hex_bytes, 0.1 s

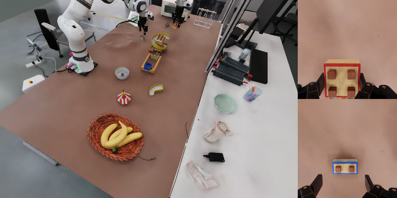R -18 770 1449, 0 100 0, 61 0 -80, 82. L 311 628 1370, -1 100 0, 62 0 -78, 64. Camera 851, 5 81 59, 100 -7 0

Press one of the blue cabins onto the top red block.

80080080080080080016D7A08057FF7F97FD7ACBBD
